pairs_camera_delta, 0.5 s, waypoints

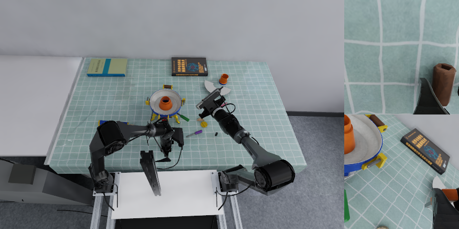R 168 -70 916, -27 -52 81, 76 -63 -15, 16. L -32 184 997, -3 53 85, 2 85 -53, 35. Camera 968, 2 -52 -85

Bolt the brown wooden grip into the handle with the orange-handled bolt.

R: position x=+0 y=+0 z=+0 rotation rx=+0.0 ry=+0.0 rz=+0.0 grip=-16 | L: position x=+1 y=+4 z=+6 rotation rx=+0.5 ry=+0.0 rz=+0.1 grip=+1
